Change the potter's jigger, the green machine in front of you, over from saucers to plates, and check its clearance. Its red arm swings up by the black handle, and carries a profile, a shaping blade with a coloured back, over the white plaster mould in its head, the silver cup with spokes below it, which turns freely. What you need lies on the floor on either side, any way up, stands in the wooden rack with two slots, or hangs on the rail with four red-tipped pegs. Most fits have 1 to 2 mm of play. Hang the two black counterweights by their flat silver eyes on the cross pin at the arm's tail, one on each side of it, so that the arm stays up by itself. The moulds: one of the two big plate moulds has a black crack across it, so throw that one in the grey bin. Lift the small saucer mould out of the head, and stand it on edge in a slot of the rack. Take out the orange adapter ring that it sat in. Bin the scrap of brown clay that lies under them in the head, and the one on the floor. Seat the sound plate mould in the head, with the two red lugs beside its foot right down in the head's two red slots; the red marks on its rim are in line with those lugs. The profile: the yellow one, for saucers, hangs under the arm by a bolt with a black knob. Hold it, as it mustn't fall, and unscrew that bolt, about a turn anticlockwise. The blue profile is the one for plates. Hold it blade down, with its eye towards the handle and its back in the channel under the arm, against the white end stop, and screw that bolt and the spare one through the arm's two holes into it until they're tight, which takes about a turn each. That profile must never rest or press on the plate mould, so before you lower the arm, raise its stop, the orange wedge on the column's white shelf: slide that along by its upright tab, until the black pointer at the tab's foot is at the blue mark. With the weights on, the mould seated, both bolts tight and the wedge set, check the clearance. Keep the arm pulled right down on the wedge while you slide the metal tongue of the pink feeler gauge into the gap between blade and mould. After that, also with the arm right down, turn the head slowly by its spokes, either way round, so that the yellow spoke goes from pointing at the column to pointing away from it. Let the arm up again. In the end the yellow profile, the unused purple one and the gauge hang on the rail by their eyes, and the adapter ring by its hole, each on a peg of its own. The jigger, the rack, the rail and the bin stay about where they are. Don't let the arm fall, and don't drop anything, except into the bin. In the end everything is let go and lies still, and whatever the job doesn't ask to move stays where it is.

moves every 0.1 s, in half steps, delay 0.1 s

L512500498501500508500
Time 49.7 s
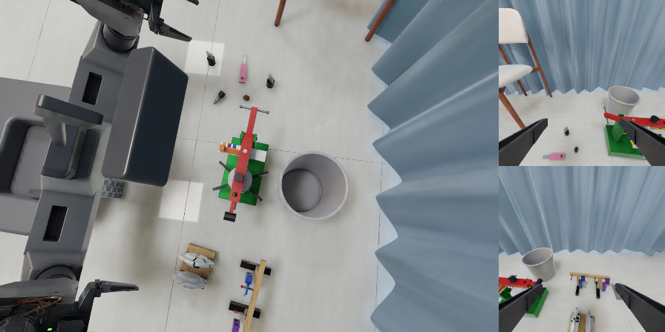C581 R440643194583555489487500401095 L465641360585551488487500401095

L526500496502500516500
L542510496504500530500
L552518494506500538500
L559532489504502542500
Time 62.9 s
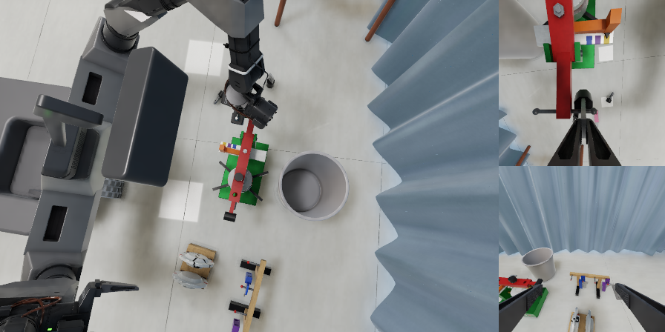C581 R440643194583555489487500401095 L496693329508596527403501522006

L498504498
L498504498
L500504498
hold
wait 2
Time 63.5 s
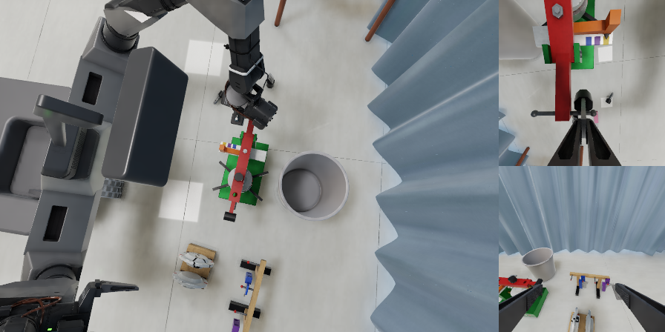C581 R440643194583555489487500401095 L495694328507596526403501522006

hold
R512500498501500508500 L500500500500500502514
R524500496502500516500 L500500500500500502514
R542502494504500528500 L497474492500498500510
R555502492505500534500 L496450484
R565516490506500538500 L509448505493490497508
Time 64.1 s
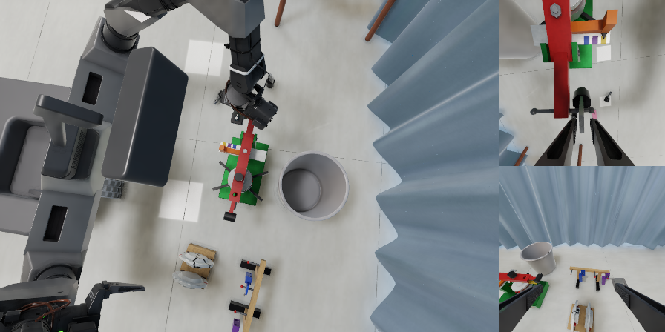C581 R444645194575565490487500401095 L495692328505596528403499522019

R567528490506500540500 L521462533491480495508
R562536493505500536460 L530486562491472497500
R556538494504500530460 L531506568491472497500
R550540496506500527460 L531514570493474497500
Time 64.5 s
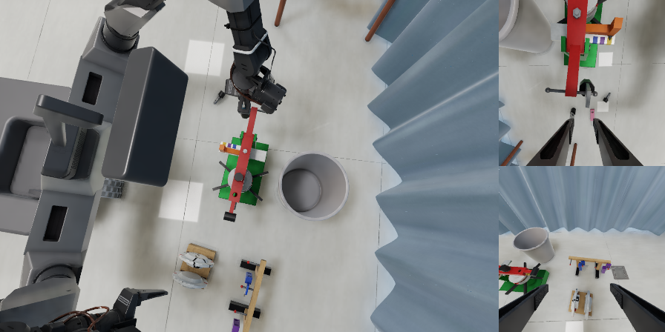C581 R454650192558581493487501401071 L499686335503597522401501510026

R534552499506502523471 L526524567494476499500
R517566504503504522483 L526530565494476499500
R505576507504504524494 L524536565494476499500
R503550510504500516500 L510528541496486501500
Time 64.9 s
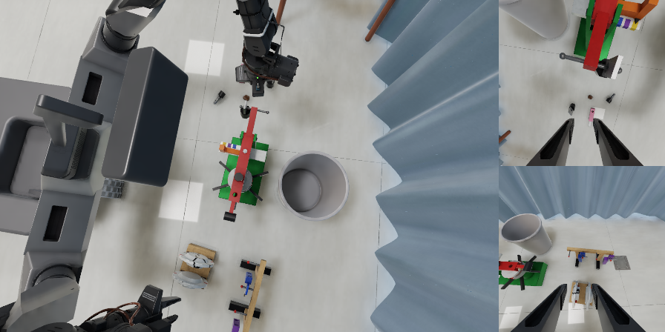C581 R458661192544589494484501401033 L505691347502599517400503493026

R505550507504502514500 L510532539498486502500
R507560507504504516500 L518542542494484501500
R503574508503504522500 L525552557494480499500
R503552506502502514500 L514536536496486501500
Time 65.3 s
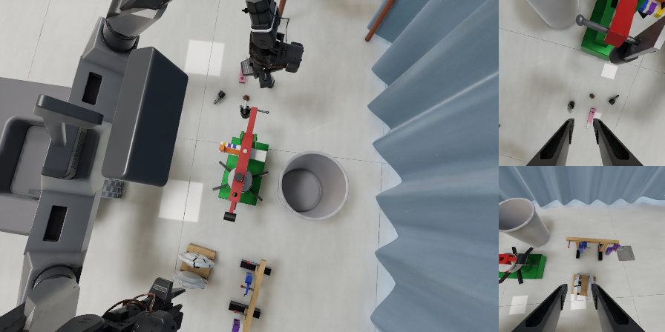C581 R458672193534594496482502402033 L508697355501599513402503482026

R505552507502502514500 L509538533498488502500
R507560507504504516500 L515548534494484501500
R507574509505504519500 L520560550494480501500
R511550504502502512500 L509542535498486500500
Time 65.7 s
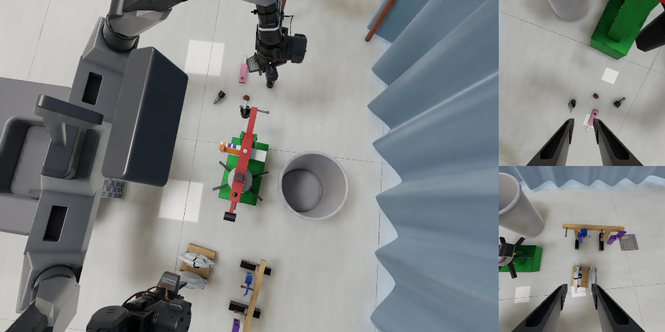C581 R456683195523597497479502402033 L512705362500600510404503473026

R511552506504502512500 L507544531498486500500
R512562510504504514500 L511554531494484501500
R510578511505504517500 L513566545494482501500
R507554509504502512500 L504548530496488503500
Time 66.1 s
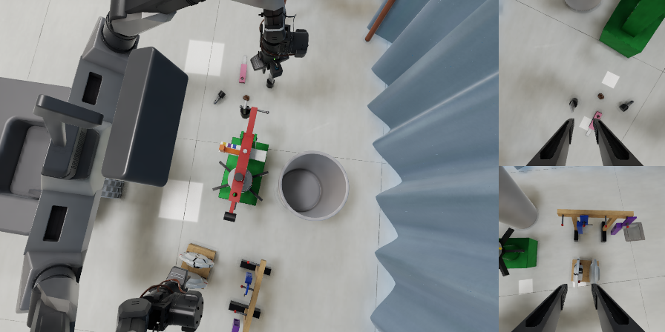C581 R455694196513599499477502403033 L515713369501600507406503465026

R507554507504502512500 L504548528498488502500
R511564508504504514500 L512556528496484501500
R507580509505504517500 L512568539494482501500
R505556507502502512500 L500548528496488503500
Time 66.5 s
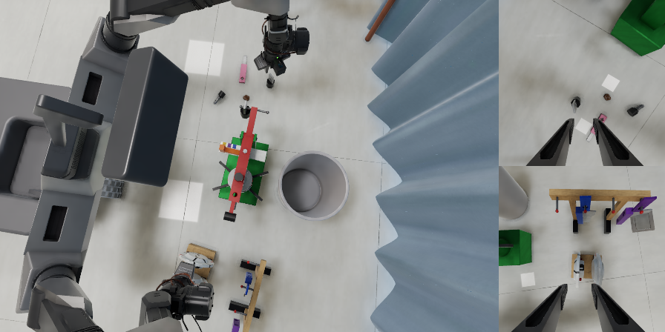C581 R455705197503600501475501403033 L518723375500600504410502457026

R503550506502502512500 L500544524496488503500
R509550507504502512500 L505544521496488501500
R513552506501504510500 L506546523496488501500
R509544505501504508500 L499542520496490503500
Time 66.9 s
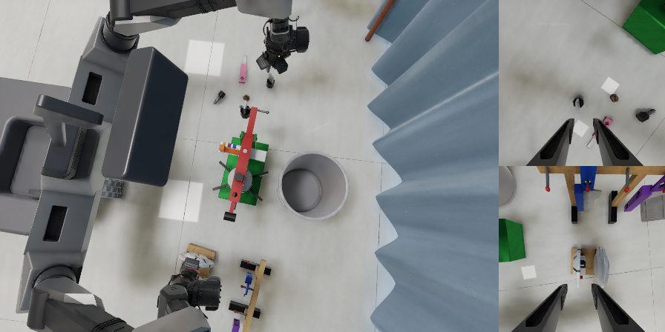C581 R454714198493600502473501404033 L520731380500600502412501452026

R511534504501502506500 L500532514498492502500
R513528504 L500526510498492502500
R514526502502502502500 L499522508498494502500
R512522502 L499518508498494502500
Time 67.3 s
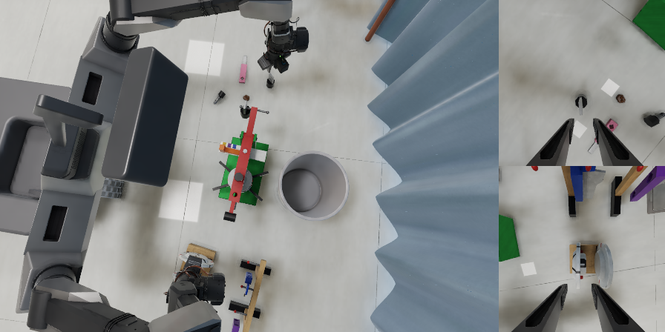C581 R453720199488599503472500404033 L521736383500600501414501449026

R514522500500502502500 L499518506496494501500
R514520500 L499518506496494501500
R516520500500502500500 L499518508498492502500
R514518500 L499514506498494502500
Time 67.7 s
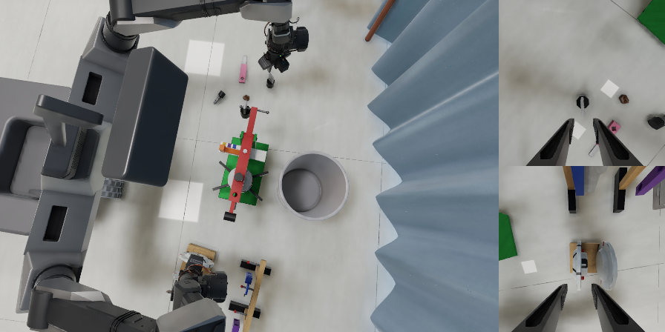C581 R453723199485599504472499404033 L522739384500600500415500447026

R516512500 L498508502
R516508500 L496506501
R518506497 L496504499
R518504497 L496504499
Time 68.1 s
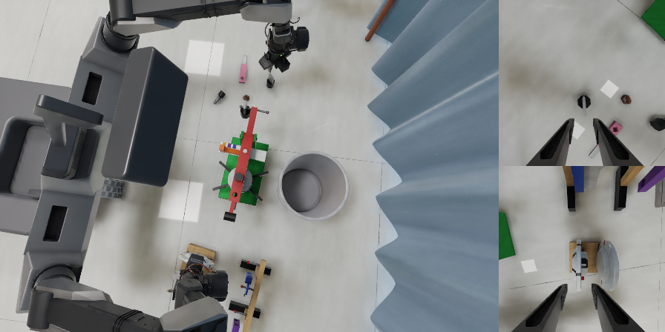C581 R452724199484599504471499404033 L522740385500600500416500446026

R518504499 L496502499
R518504499 L496504499
R512504498
R506502499
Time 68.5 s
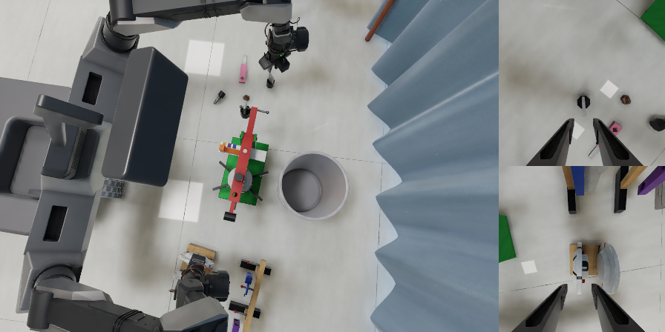C581 R454724199485599504471500404033 L522740385500600500416499446026

hold
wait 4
L504520497502496498500
L505538495502492498500
L501544494502494500500
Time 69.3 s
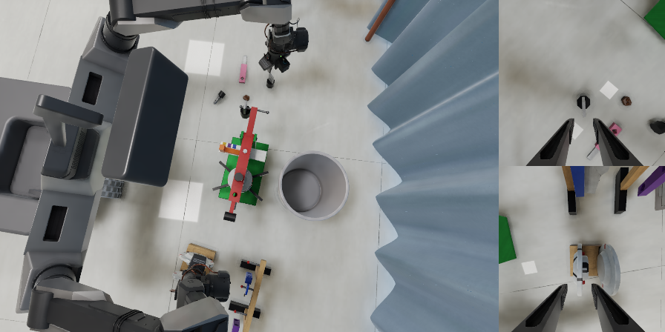C581 R455724199485599504471500404033 L522743385500600500419500442026

L497540492
L499532494
L500524498
L500520498
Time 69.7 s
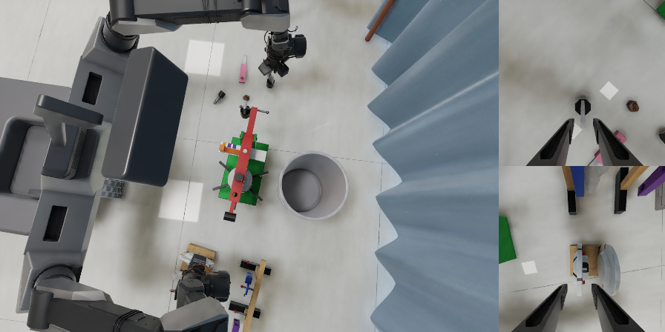C581 R455724199485599504471500404033 L521749384499600500419499441026

L500518498
L502516498
L502516498
L500516498
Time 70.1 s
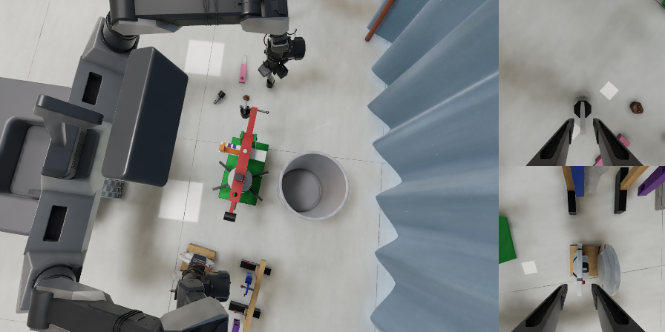C581 R455724199485599504471500404033 L521752385500600500419500441026

L500512498
L500506498500500500474
L502502498500500500474
L502502498500500500488
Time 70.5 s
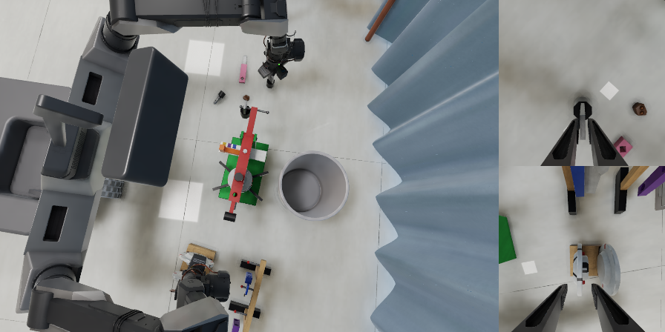C581 R455724199485599504471500404033 L521753385500600500419500441009

L504500499500500500495
L502500498500502500495
L502500498500502498495
hold
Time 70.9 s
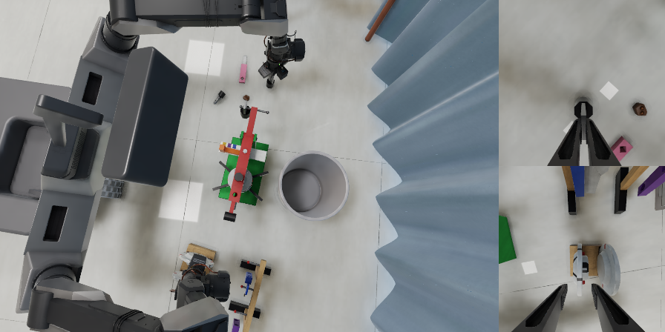C581 R455724199485599504471500404033 L521753385499600500419499441006

hold
hold
hold
L502478502
L503454504
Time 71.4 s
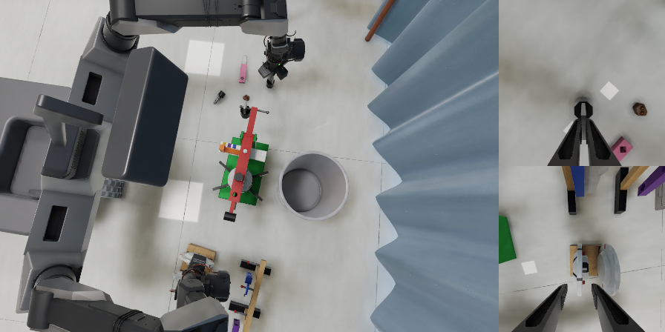C581 R455724199485599504471500404033 L521753385500600500419500441006

L505434493500504500495
L513424482502508498495
L517418455501518496495
L514418429499528496495
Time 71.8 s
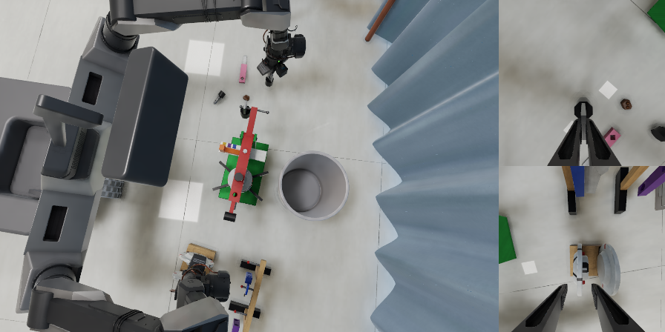C581 R455724199485599504471500404033 L520744382499600500417499444006

L511416409500534498495
L510414407500534498495
L511412409500534498495
L511410411500534498495
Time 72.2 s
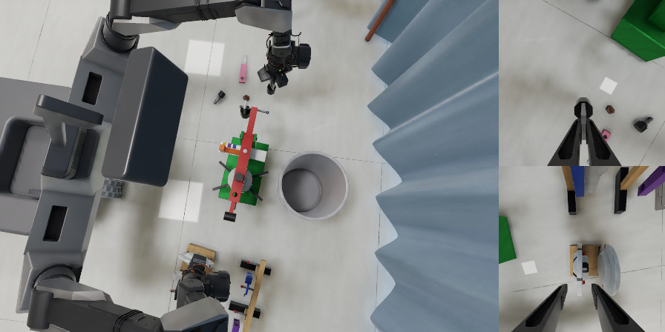C581 R455724199485599504471500404033 L521730365499600500407499464006

L511412409500534498495
L511412409499536496495
L509414410499536496495
L511414409500534498495
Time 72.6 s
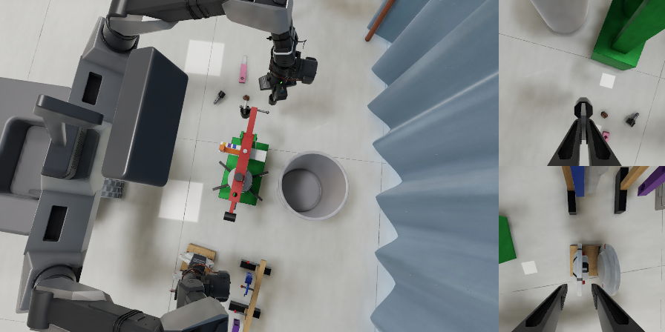C581 R455724199485599504471500404033 L521716348499600501401499487006

L513414409498534498495
L512414407497534496495
L510420418497530496495
L509428424497528496495
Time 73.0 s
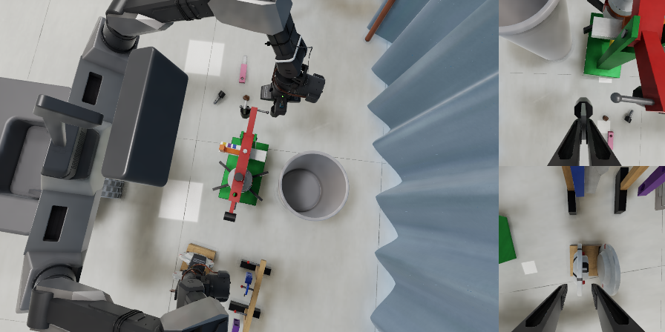C581 R455724199485599504471500404033 L522702330498600501401498510006

L502454459499518496495
L494474485499506496495
L488486502
L486488504500502500495
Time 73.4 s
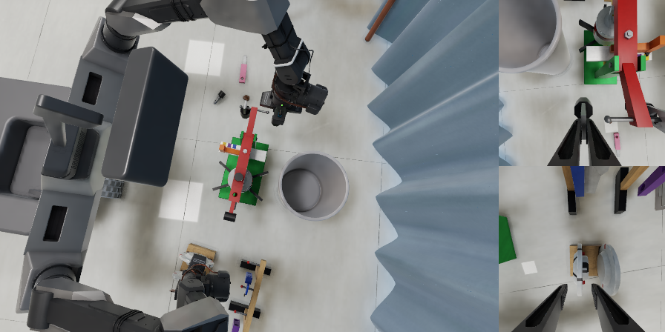C581 R455724199485599504471500404033 L521695322500600500402500521006

L488488502
L496486501
L500488500
L504490501
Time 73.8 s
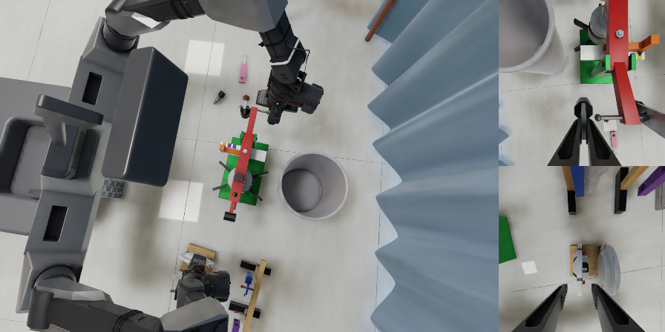C581 R455724199485599504471500404033 L518695323499600500402499521006

L502490502
L502490502
L502490502
L502494502
L502496500
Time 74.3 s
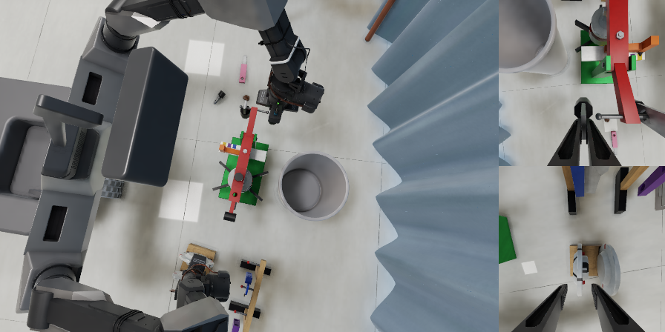C581 R455724199485599504471500404033 L519694323500600500402500521006

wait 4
L490498503
L481496507
L479498507
L484498502
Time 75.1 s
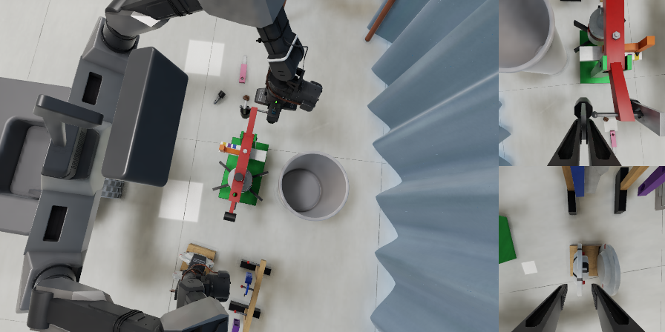C581 R455724199485599504471500404033 L517693324500600500402500521006

L484500502
L482500503
L482500503
L482500503
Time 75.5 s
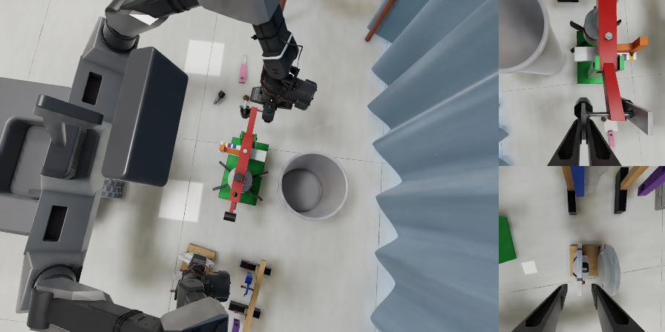C581 R455724199485599504471500404033 L513693324500600500402500522006

L486500502
L488500504
L486500504
L484502504
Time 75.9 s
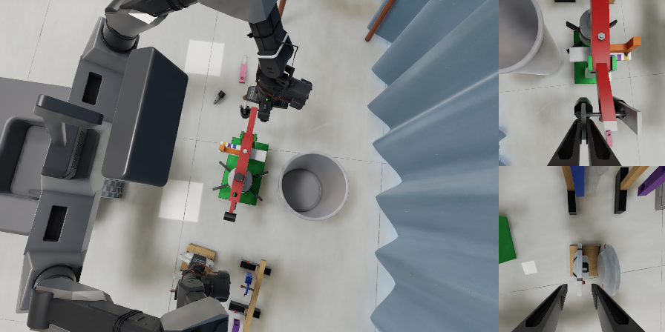C581 R455724199485599504471500404033 L511693325500600500403500522006

L490502501
L496500501
hold
hold
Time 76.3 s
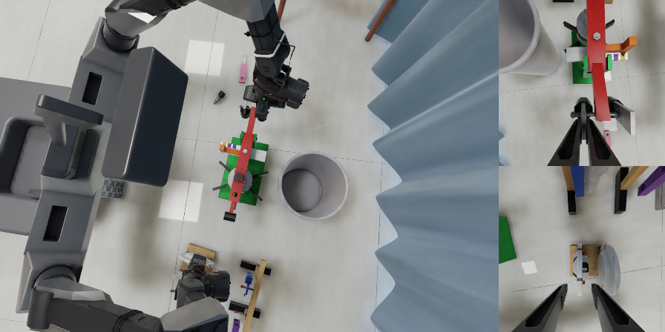C581 R455724199485599504471500404033 L510693325500600500403500523006

hold
hold
L503514504502500500495
L503528508504500499495
L503544510
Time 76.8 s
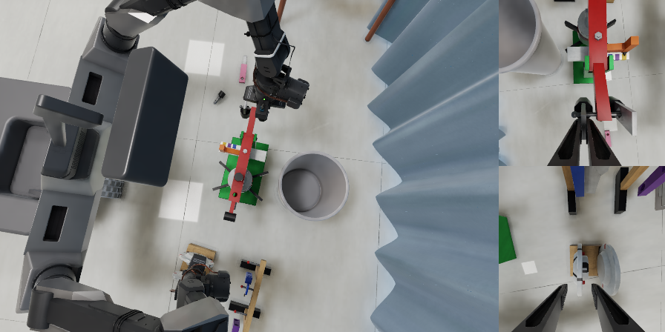C581 R455724199485599504471500404033 L510694325501600500402501522006

L498554510
L495542509
L493538505
L494536501
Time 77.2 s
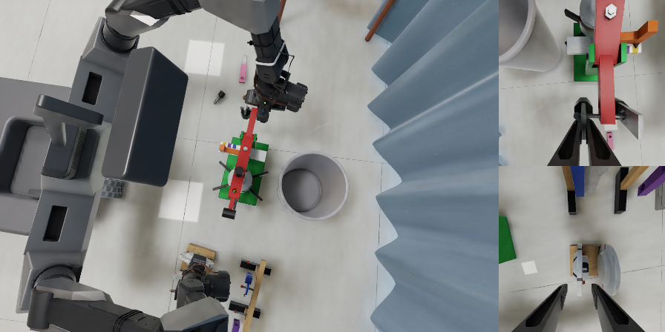C581 R455724199485599504471500404033 L511701326501600501402501521006

L496536501
L494528501
L494522499
L495520497
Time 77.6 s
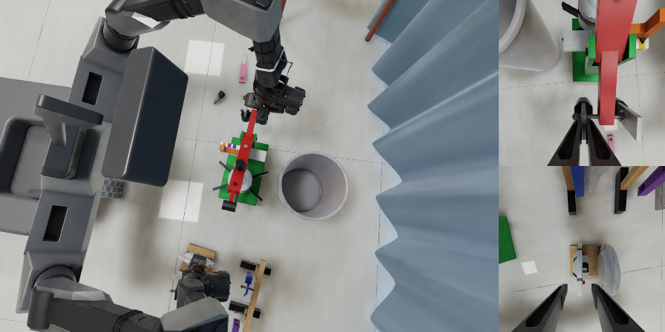C581 R455724199485599504471500404033 L511705326501600502402501521006

L497522494
L497522496
L497522496
L497520496
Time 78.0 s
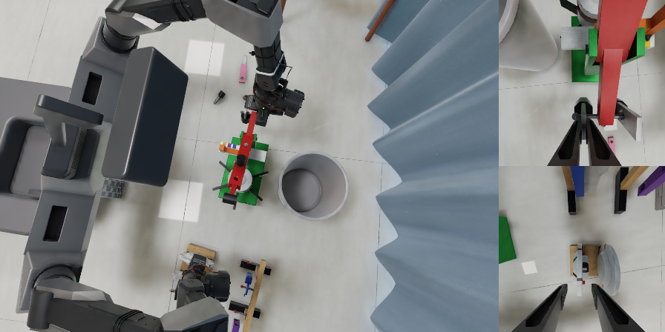C581 R455724199485599504471500404033 L510708326501600502402500521006

L497514496
L498508498
L498504498
L498504498
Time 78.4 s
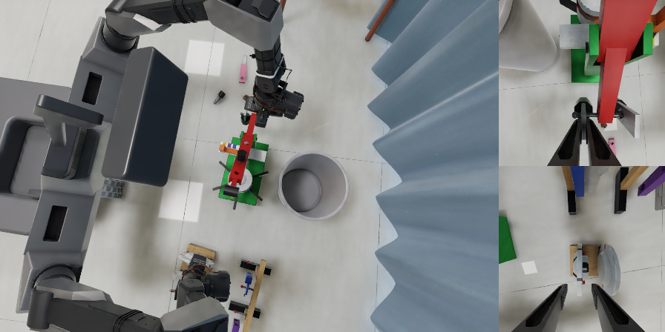C581 R455724199485599504471500404033 L510710325501600502402500521006

L498504498
hold
hold
hold
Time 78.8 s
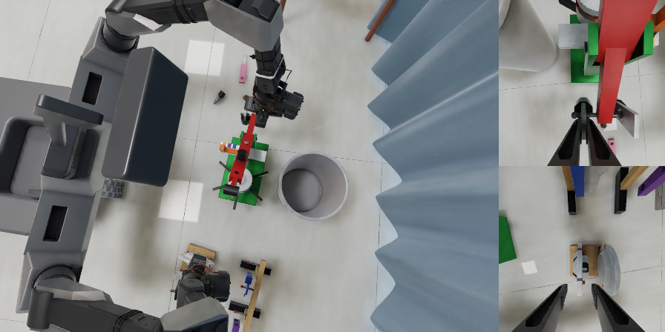C581 R455724199485599504471500404033 L510710325500600502402500521006

hold
R498526500505500505500 L500500500498500498514
R496550499507500509500 L500500500498500498514
R488564500505500507500 L500500502500500500510
R483562507 L497502505
R485540506 L496502503
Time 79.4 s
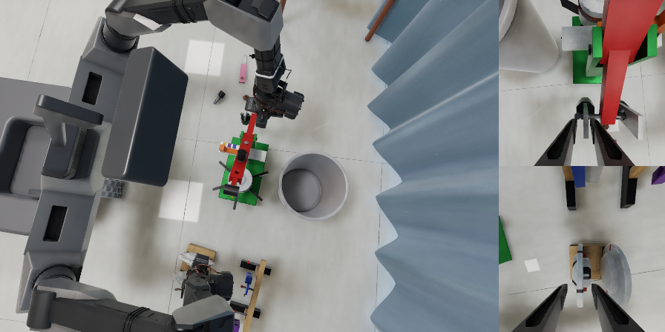C581 R454733199483598507470502405033 L511710324502600501402502521019

R491522505 L494486503
R496514503 L496472503
R503510504 L498466502
R499508504 L500472500
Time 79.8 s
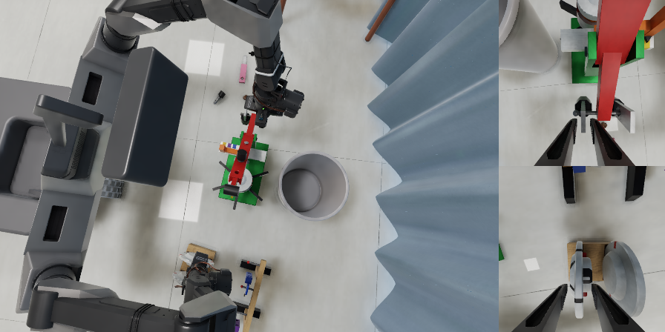C581 R453737200481598508470502405033 L510706325501600500402501522019

R498504502500500500468 L500478500
R500502502500500498468 L500482500
R500502502500498498482 L502482500
R502502502500498498491 L502482500
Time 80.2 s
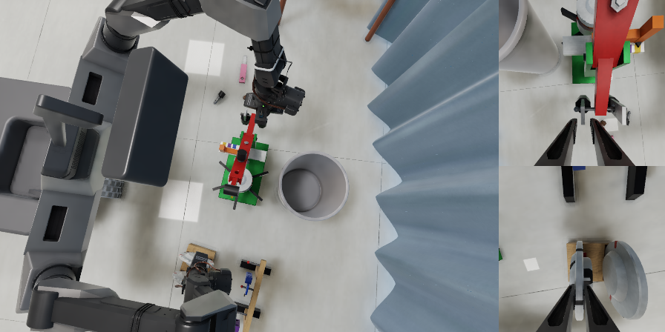C581 R453738200481598507470501405010 L510703325501600500403501522019

R504502501500500498491 L504482499
R503502504500500500491 L504482497
L504486497
L504492499
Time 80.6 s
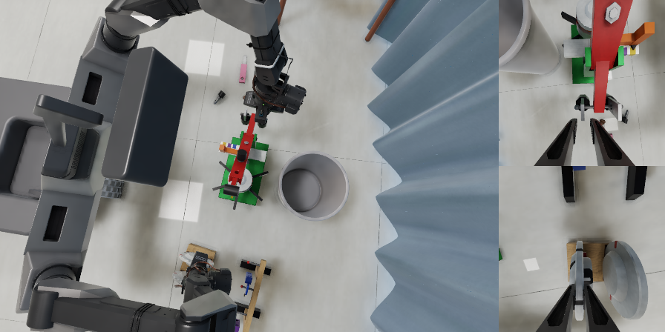C581 R453738200481598507470501405010 L510701325501600500403501523019

L502496502
hold
hold
hold
hold
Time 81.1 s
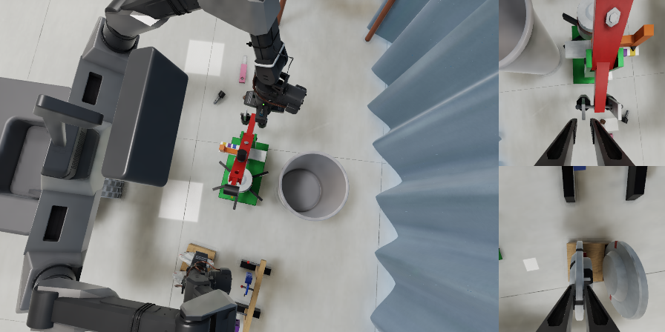C581 R453738200481598507470501405010 L510700325501600500403501523019

hold
hold
R498480500 L503506518500490500522
R496456499 L506510538498482498522
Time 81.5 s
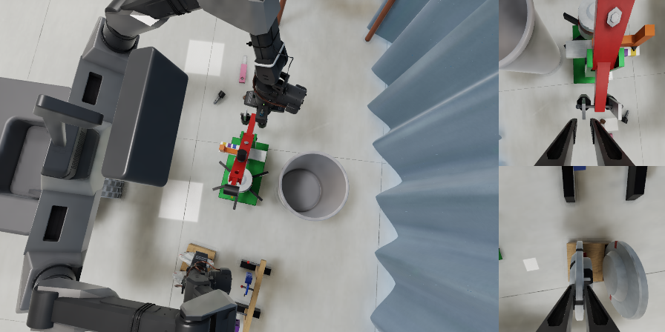C581 R453737200481598507470501405010 L510700325501600501402501521024

R500440500 L503516560498474498511
R508434501 L499520571498470500500
R510450502 L498516553498478500500
R521446505499498494491 L493524550500480502500
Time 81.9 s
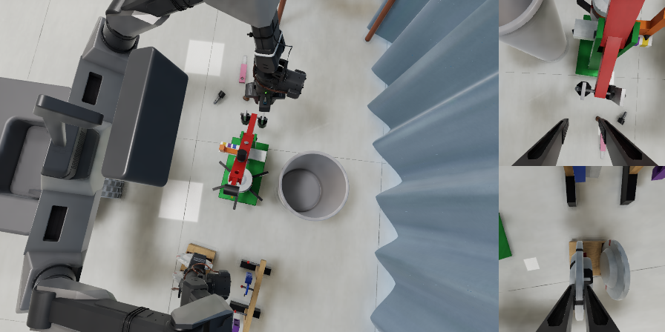C581 R453729200482598507470502405010 L511703336502600500400502504040

R528436512499498490491 L490534552498476502500
R530438512498500488491 L488536552501476504500
R539436514498498486491 L483544549501478506500
R539434516498498488491 L482548543499478504500
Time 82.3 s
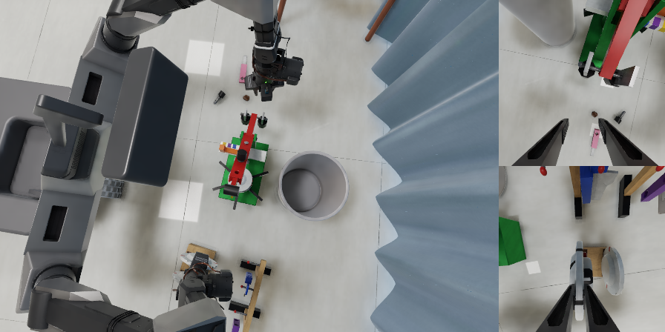C581 R458720202488599507471503404010 L510708345502600500401501488040

R546428521500498486491 L479554546499476504500
R532450511500498488491 L482536529499486504500
R535450515500498488491 L482542525501486504500
R535444519500498488491 L482554527498480502500
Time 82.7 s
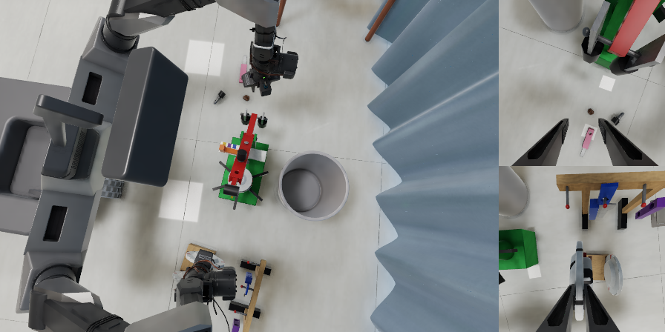C581 R464709205495600506473504404010 L508716352501600499404501474040

R546432525502498486491 L473566536499476504500
R553430526502498484491 L467572537501476506500
R551430529499496482491 L468574531501478506500
R547432531502496484491 L468574529499478504500
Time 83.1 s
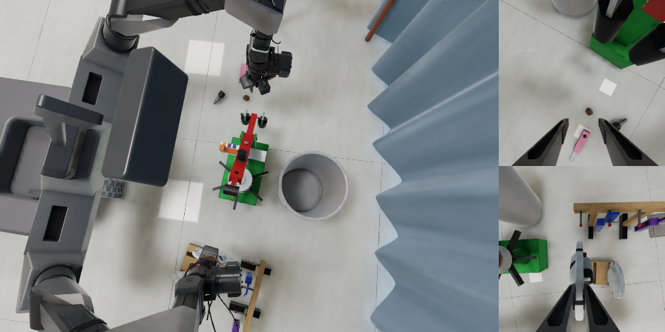C581 R471700210502600506475506403010 L505726357501600499409500459040

R548432533502496484491 L470574529499478504500
R551434533501496482491 L470576529501478504500
R550434535504494483491 L471574525500480502500
R550438535504494483491 L473570522500480502500
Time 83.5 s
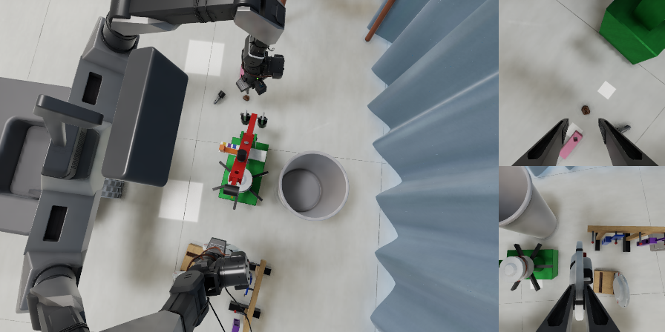C581 R481688217513599507480510403010 L501741363501600499417500444040

R552440537501494482491 L471568523501480504500
R550442537501494482491 L473566522498482502500
R551448541503492481491 L476554518498486502500
R553450543503492481491 L478542517500490502500
